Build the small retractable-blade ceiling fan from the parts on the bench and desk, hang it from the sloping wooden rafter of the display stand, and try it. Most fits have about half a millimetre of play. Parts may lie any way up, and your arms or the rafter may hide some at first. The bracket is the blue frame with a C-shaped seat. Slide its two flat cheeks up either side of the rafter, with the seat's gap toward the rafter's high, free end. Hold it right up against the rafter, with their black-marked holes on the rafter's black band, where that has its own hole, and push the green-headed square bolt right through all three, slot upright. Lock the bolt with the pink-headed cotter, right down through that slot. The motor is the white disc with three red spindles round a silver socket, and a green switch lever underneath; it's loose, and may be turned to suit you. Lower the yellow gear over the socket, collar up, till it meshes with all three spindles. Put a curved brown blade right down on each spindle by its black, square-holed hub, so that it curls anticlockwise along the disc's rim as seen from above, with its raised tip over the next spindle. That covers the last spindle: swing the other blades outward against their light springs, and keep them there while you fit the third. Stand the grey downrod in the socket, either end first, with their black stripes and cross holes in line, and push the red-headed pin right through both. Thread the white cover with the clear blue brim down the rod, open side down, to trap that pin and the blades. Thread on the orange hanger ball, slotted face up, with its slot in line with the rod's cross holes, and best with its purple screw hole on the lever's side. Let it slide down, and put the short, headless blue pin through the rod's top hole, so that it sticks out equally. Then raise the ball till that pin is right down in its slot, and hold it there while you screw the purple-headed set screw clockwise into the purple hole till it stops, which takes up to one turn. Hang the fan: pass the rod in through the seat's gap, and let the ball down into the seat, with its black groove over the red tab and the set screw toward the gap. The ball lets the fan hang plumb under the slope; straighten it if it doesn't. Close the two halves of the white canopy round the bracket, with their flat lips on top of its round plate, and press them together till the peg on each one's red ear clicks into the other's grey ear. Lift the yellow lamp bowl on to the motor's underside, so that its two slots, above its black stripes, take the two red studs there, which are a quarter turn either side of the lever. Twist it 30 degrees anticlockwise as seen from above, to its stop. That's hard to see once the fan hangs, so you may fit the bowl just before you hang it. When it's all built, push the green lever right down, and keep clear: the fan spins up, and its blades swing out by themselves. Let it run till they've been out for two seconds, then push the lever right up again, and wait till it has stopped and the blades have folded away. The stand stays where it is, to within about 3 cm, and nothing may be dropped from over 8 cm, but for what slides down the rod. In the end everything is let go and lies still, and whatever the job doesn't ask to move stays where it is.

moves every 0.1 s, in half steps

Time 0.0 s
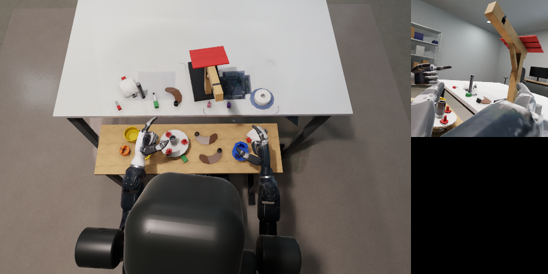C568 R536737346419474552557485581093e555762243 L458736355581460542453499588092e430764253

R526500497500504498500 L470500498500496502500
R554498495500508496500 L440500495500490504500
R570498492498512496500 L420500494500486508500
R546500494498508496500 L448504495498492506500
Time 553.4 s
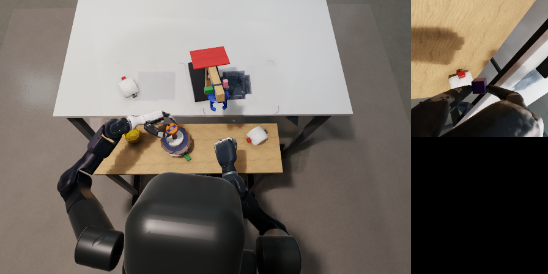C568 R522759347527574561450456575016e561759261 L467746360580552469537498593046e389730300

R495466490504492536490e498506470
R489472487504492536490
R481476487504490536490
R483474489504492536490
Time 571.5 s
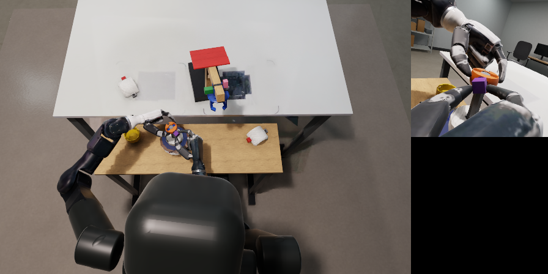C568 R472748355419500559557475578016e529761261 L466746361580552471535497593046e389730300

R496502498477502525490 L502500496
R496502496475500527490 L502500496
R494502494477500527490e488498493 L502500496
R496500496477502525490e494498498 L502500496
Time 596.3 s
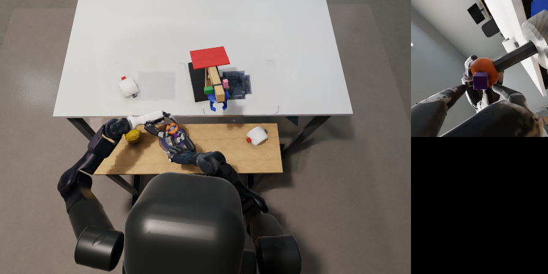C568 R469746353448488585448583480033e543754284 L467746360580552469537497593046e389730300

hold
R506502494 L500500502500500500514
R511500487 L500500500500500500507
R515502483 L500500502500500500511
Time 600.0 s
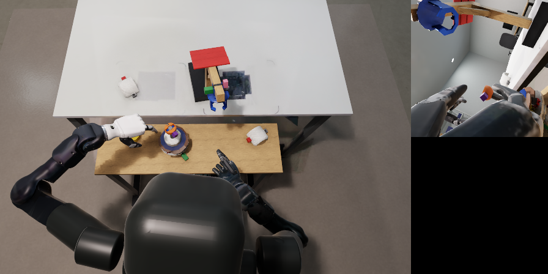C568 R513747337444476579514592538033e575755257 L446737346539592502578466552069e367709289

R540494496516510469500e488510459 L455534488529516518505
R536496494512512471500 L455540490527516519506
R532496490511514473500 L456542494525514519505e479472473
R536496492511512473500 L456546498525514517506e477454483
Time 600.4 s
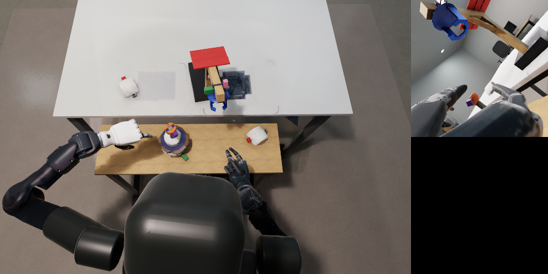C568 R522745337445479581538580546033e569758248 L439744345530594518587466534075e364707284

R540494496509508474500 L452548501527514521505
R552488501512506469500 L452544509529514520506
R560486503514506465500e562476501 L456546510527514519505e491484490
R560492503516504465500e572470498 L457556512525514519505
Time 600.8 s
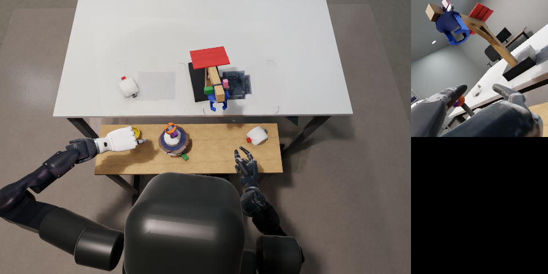C568 R532742337446483583556566550033e573757245 L430752347520591536595473516080e362702281

R564492505518504465500 L459554518529514518500
R566494506518504465500 L463560520527514517500
R566498504518504467500 L467570516525514517500e506512508
R544502502509502479500 L480548509515506509500e505496512
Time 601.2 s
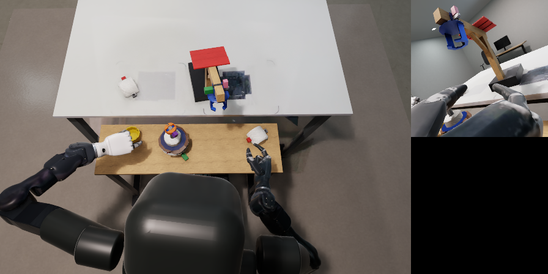C568 R543740338445483582570545556033e584751243 L423764350513585551599483503082e362704281

R546504502507502480500 L483544513515508509500
R554496503515502473500 L480542535527512513500
R544500504511502479500 L481540525517508511500
R548504501509502479500 L491546521514508507500e517522521
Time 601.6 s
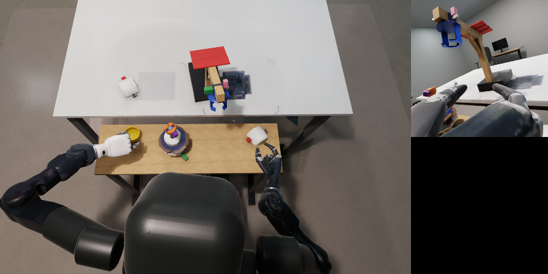C568 R552739339444484581576530558033e590747240 L418771355510579561599491494082e364707283

R556498503515502475500e523480477 L490554533523512511500e523530525
R548502501511504479500e515486479 L490548531517510511500
R556504501511504479500 L504540540512506505500
R564498503515502473500 L509544552514506505500
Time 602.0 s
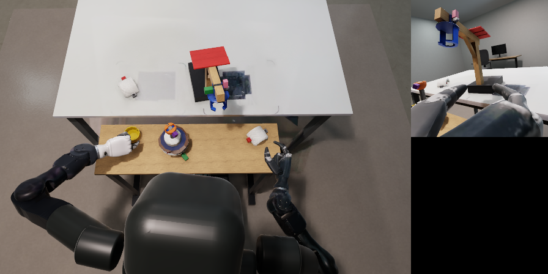C568 R562738340444483581580512559033e594744237 L415780361509572569599500488082e368712287

R554500503509504478500 L512534539510504503500
R554500503509504479500 L517516519
R560496503513502477500 L512502505
R560500503509502479500 L506498504
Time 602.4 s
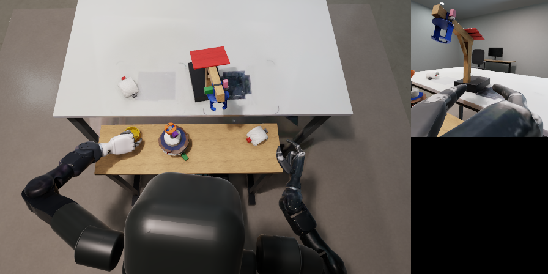C568 R573737340443484581582495557034e598740235 L417784364509571570599500487082e371716290

R554500503507502484500e501496486
R542498502505502486500e491506486
R536502500504504492500
R524506499504500496500
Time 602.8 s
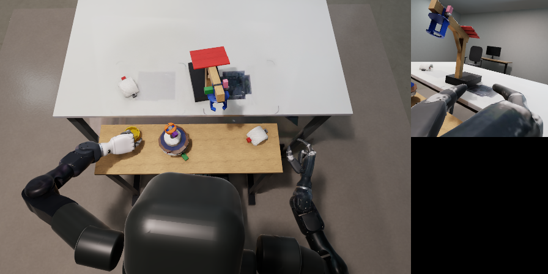C568 R581736341443486581582485555034e599739233 L417783365509570570599501487082e371716290

R522502499504500494500
R520500501502500494500e486512493
R516500501502500496500e479518491
R518504501502502498500
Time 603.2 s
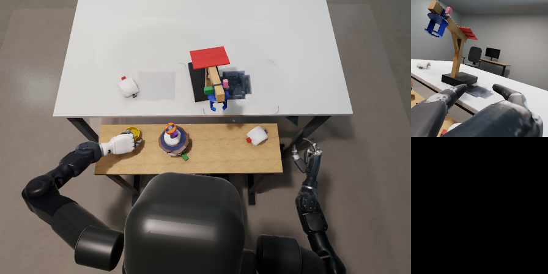C568 R585735341442486580581480555034e597740232 L417783365509570571599501486082e371716290

R512510499
R514502499502502496500
R508500500e484514497
Re482514497
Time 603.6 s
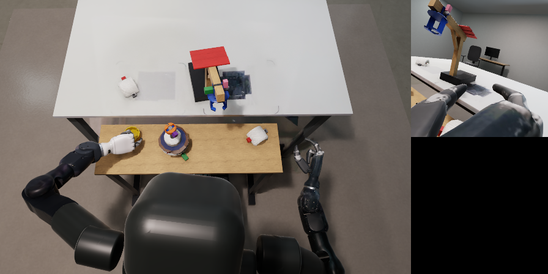C568 R587735341443486581581477554034e596741232 L417783365509570571599501486082e371716290

R500506502
R498508500
R498506500
hold
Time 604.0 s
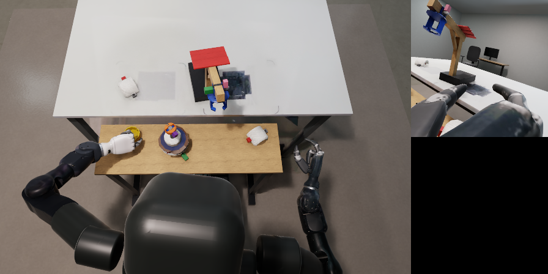C568 R587735341443486581581478554034e595742232 L417783365509570571599501486082e371716290

hold
hold
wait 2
L502506508
L503510514
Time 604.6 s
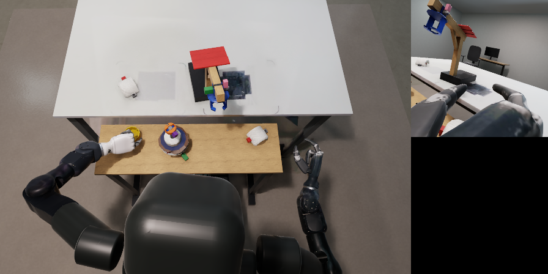C568 R587736341443486581581478554034e595742232 L417784366509570571599501487082e372717291

L505510512
L507508510
L504508508
L505510510
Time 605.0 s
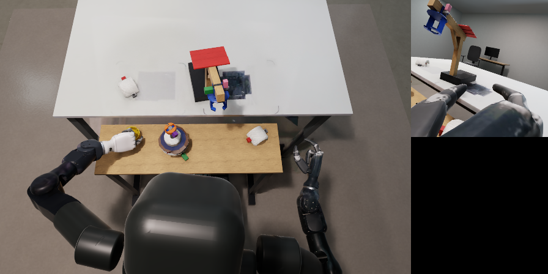C568 R587736341443486581581478554034e595742232 L417786368509570571599501487082e374718293

L505512510
L505512510
L505512510
L504506506
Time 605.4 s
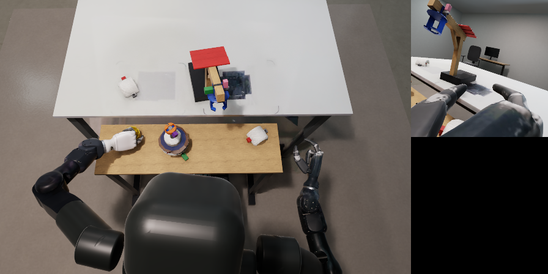C568 R587736341443486581581478554034e595742232 L418788370509570571599501487082e376720294

L504502502
hold
hold
hold
L500502498500502498460
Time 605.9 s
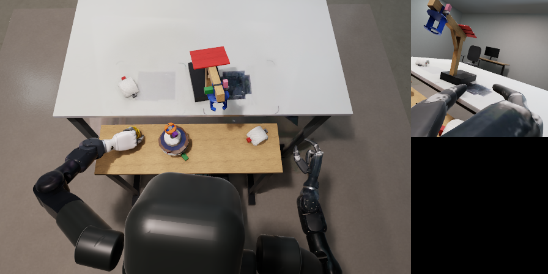C568 R587736341443486581581478554034e595742232 L418788370509570571599500486075e377720295

L500502498500502498460
L500502500500500500460
L500500500498500500460
L500500500500500500460
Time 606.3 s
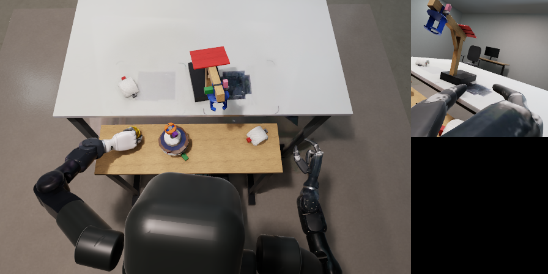C568 R587736341443486581581478554034e595742232 L418788370510570571599500486068e376720295

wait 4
L500478500
L500458500
L496438494500490500490
L492424492500480502490
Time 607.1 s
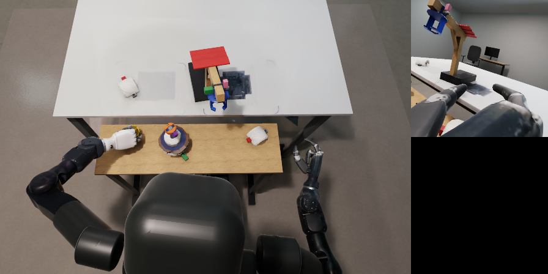C568 R587736341443486581581478554034e595742232 L419781369506570571600500491068e373716293

L491420482500472500490
L489424477500466500490
L489434475500464500490
L491438478500464500490
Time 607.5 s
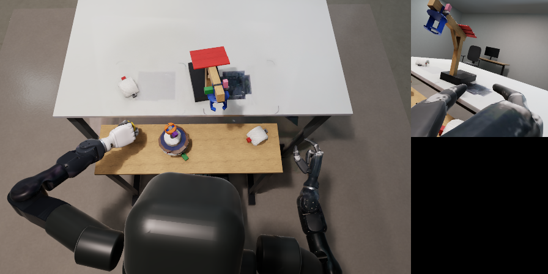C568 R587736341443486581581478554034e595742232 L417767367488570570599501516068e366709287

L493442488500464500490
L496444496502464500490
L498450504502464500490
L502454508502466498490
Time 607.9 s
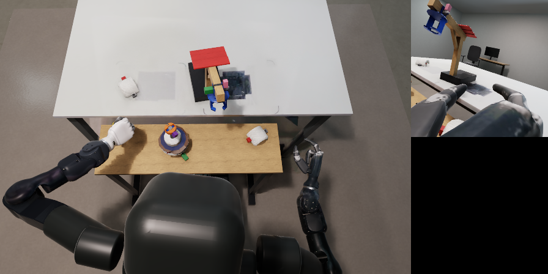C568 R587736341443486581581478554034e595742232 L414758366468570563590503543068e365707286

L503458518502466498490
L507460524504466498490
L510464532504464496490
L512470535504464496490
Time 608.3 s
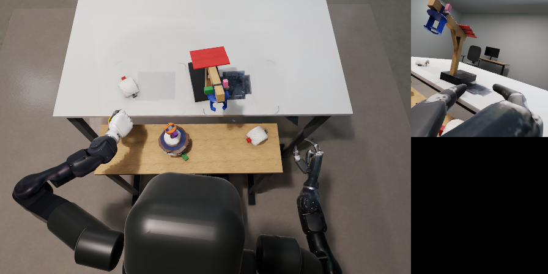C568 R587736341443486581581478554034e595742232 L412753370452570552575503566068e370710292

L512476543504464496490
L513480549504466496490
L509486556504464498490
L509492560504464498490e571538554
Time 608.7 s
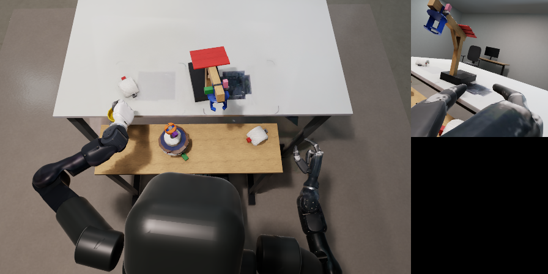C568 R587736341443486581581478554034e595742232 L410750379439570538555502584068e379715301

L511502561504464496490e579542552
L513514561502464496490
L515526553500466496490
L515524547502472496490
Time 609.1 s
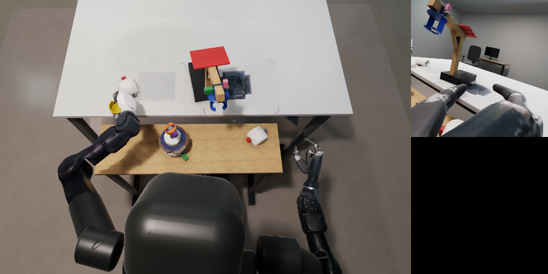C568 R587736341443486581581478554034e595742232 L409754389432570523533501594068e393721310

L514520537502478498490
L509512524502486498490e551526513
L509512512e536530500
L508526502
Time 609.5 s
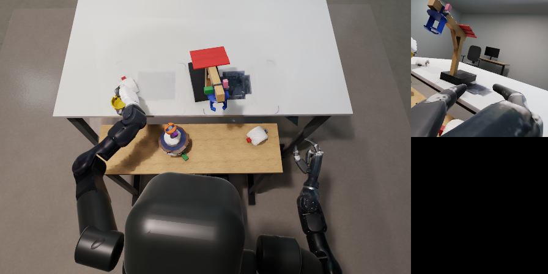C568 R587736341443486581581478554034e595742232 L411755394431570519524498597068e401725313

L504534496
L500526496496500500490
L500518498
L500516500e516522491
